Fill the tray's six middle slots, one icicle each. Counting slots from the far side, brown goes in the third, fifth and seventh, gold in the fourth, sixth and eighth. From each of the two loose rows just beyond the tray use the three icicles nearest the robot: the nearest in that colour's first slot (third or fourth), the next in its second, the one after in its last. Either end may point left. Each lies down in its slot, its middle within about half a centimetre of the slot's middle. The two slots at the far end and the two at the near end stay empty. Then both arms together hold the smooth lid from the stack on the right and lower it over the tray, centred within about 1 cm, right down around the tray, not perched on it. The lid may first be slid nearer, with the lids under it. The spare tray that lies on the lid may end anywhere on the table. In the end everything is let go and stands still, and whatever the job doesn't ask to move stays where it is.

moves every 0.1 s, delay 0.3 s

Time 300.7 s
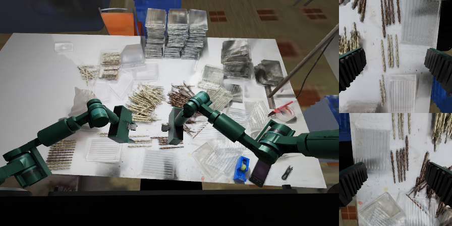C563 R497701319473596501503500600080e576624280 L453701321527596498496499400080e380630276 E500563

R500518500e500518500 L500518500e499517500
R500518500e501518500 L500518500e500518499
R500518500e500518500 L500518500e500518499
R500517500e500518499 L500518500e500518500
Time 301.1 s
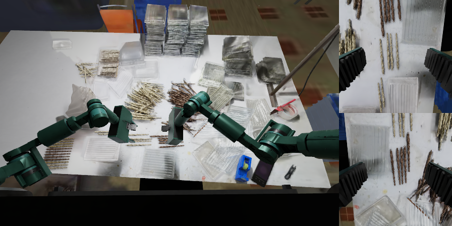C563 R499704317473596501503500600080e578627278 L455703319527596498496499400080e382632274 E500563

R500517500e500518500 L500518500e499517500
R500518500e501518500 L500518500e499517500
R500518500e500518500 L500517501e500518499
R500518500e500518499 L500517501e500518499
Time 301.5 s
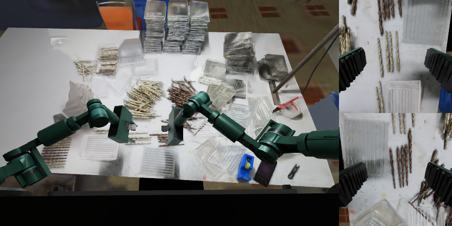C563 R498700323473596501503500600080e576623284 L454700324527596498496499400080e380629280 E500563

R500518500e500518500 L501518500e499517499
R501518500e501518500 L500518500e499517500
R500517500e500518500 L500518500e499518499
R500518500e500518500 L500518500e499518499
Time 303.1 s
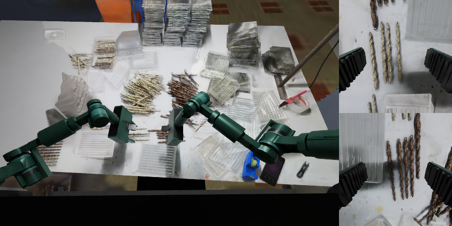C563 R496702319473596501504500600080e574625279 L452702321527596498495499400080e379631277 E500563

R500503500e500504500 L500503500e499504500
R500503500e501505500 L500503500e499505500
R500503500e501506500 L500503500e499505500
R500504500e500504500 L500503500e499504500
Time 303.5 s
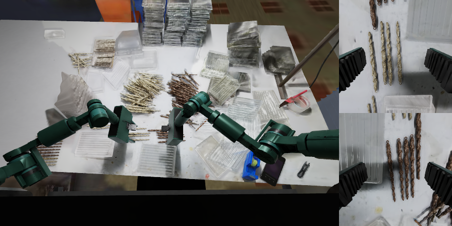C563 R496702319473596501504500600080e574625279 L452702321527596498495499400080e379631277 E500563

R500503500e500503500 L501502500e499503500
R500503500e501504500 L500503500e499504500
Re501504500 L500502500e499504500
Re501504500 Le499504500
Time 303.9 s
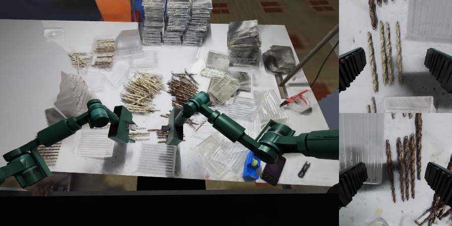C563 R494700319473596501504500600080e572623279 L450700321527596498495499400080e377629277 E500563

Re501504500 Le498504500
Re501504500 Le498504501
Re501504500 Le498504501
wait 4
R501504494500494500460 L505505496500496500460
R502508488500488500460 L511509492500492499460
R501510492500493500460 L508512494500496499460
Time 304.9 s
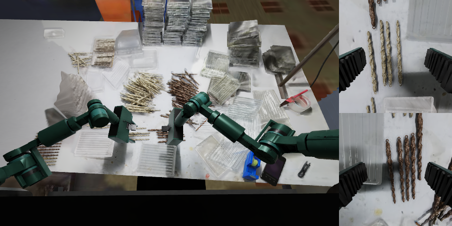C563 R494701319473596501504500600080e572623279 L450700321527596498495499400080e377629276 E500563

R501511498500499500460 L502513498500500500460
R500510500500500500468e502498506 L500511500500500500468
R500510500500500500479e502498508 L500510500500500500479
R500505501500500500490 L500506500500500500490
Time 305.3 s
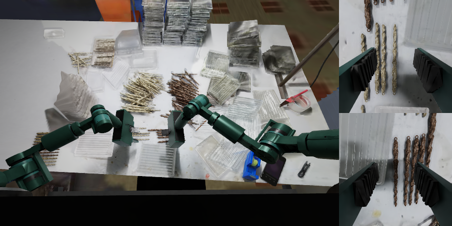C563 R495704316473596499493500600037e573623280 L453705319528596499502499400038e379630274 E500563

hold
hold
hold
hold
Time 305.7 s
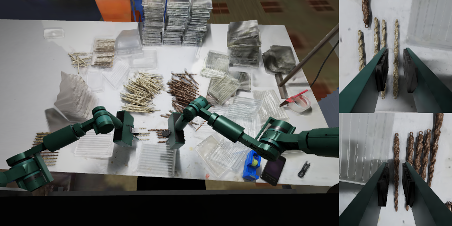C563 R495707316473596498493500600017e574622281 L453707320528596500502499400019e379630274 E500563

R501507501
R502513502
R501515501
R500515500
R500511500
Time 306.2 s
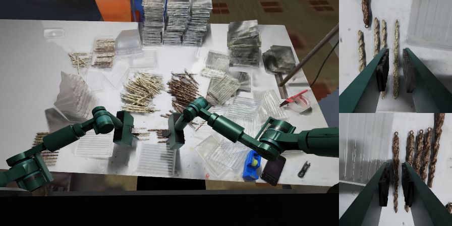C563 R495710316473596498493500600016e573622281 L453707320528596500502499400018e379630274 E500563

R500507500
R500505500
R500505500e502498507
R500504501e502498507
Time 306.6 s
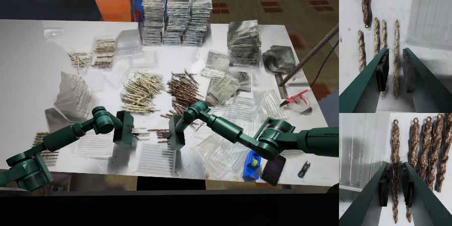C563 R496715316473596498494500600016e572622282 L453707320528596500502499400018e379630274 E500563

R500503501
R500502500501500500484
R500501501501500500484
R500501500500500500492
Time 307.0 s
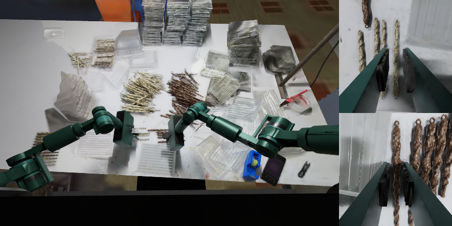C563 R495716316473596498494501600016e572621283 L453707320528596500502499400018e379630274 E500563

R500500500500500500492
R500500500500500500492
R500489500
R500477500
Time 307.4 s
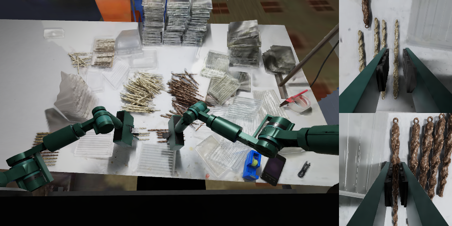C563 R495716316473596499494500600009e573621283 L453707320528596500502499400018e379630274 E500563

R500470496500502500492
R499466492500504500492
R492471484500504499492e503502498
R484477478500505500492e495500496
R476485476500504500492
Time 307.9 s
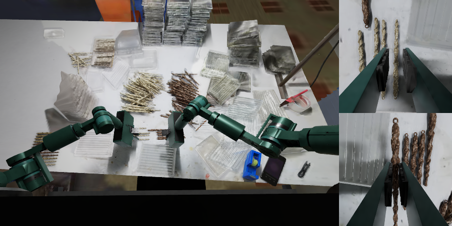C563 R494702316472596500497499600009e574622283 L453707320528596500502499400018e379630274 E500563

R471492475500504500492
R467499482500505500492
R464504489500505500492
R478511495
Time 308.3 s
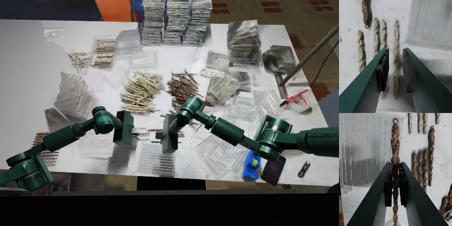C563 R485695306473596502505499600009e570621280 L453707320528596500502499400018e379630274 E500563

R494518499e496495507
R500516501e501497510
R501510501
R500505500
